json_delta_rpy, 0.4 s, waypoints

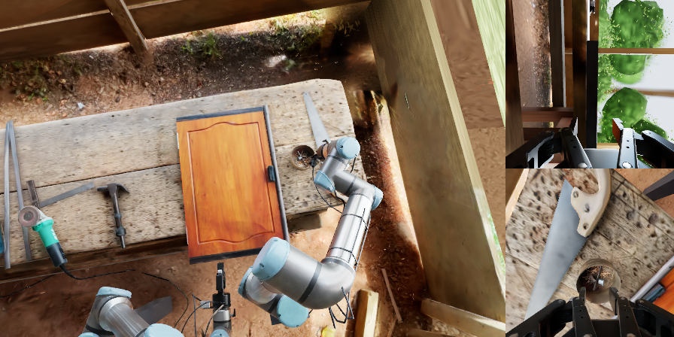R 562 -585 140, 22 14 -96, -55 84 0, 40. L 194 -111 15, 99 -13 0, 0 0 100, 57. Camera 227 -255 1457, 24 -4 -97, -18 -98 0

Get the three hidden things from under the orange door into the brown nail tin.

{"right": {"position": {"x": -0.1, "y": 0.0, "z": -0.1}, "rotation": {"roll": -0.1, "pitch": -0.1, "yaw": 0.0}, "grip": 0.46}, "left": {"position": {"x": -15.9, "y": 0.7, "z": 7.2}, "rotation": {"roll": -0.2, "pitch": 0.1, "yaw": 0.0}, "grip": 0.64}}
